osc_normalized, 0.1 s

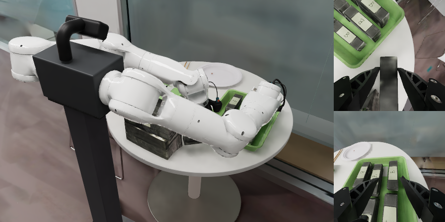R 626 -403 115, 74 15 -66, 5 -99 -16, 52. L 354 -269 88, 14 -24 -96, -78 -63 4, 41. Camera -537 -608 922, 69 41 -60, 50 -86 -1

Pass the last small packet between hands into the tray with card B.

[-0.039, 0.012, 0.052, 0.088, -0.026, 0.026, -0.66, 0.063, 0.004, 0.072, -0.029, 0.018, 0.008, 0.29]
